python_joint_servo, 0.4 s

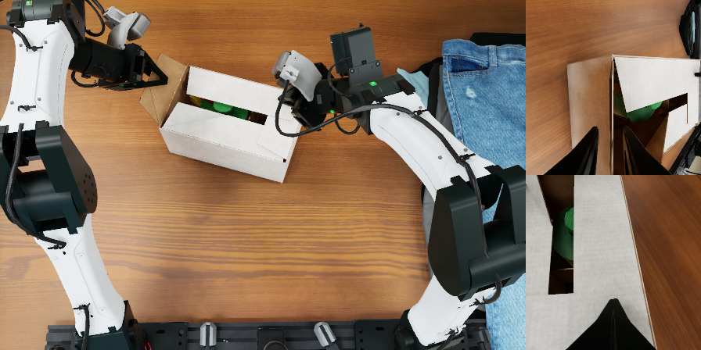R joints 18 109 78 -23 -32 -38, 426 -27 134, 32 65 -69, 91 -42 3, 0. L joints 8 131 118 -77 43 21, 457 203 149, 12 -68 -72, -27 -72 63, 20. Camera 29 35 866, 32 -3 -95, -1 -100 2
right.servo_j([0.310, 1.902, 1.357, -0.404, -0.563, -0.669])
right.gripper.move(0.000)
left.servo_j([0.141, 2.278, 2.067, -1.352, 0.756, 0.371])
left.gripper.move(0.020)

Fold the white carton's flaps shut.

right.servo_j([0.323, 1.892, 1.362, -0.425, -0.541, -0.669])
left.servo_j([0.141, 2.256, 2.069, -1.353, 0.732, 0.360])
left.gripper.move(0.040)
